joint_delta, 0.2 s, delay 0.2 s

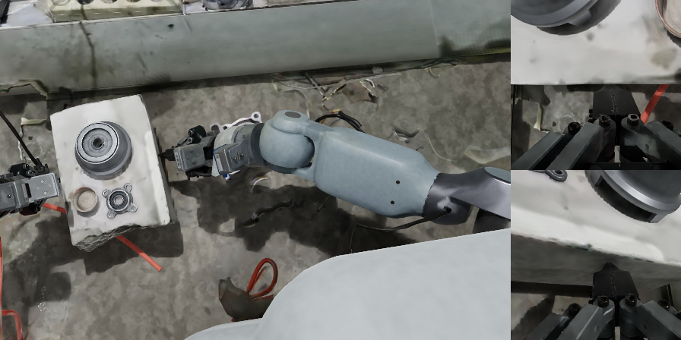R joints -34 77 -39 68 -10 1 -24, 421 206 136, 22 78 -58, 89 8 45, 0. L joints 70 -31 -15 -82 15 -8 46, 401 409 136, 34 -31 -89, -94 -7 -33, 0. Camera 96 70 1184, 25 -4 -97, -15 -99 0

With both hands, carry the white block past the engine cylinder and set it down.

R513434517669539455469500 L545540447351431555519500
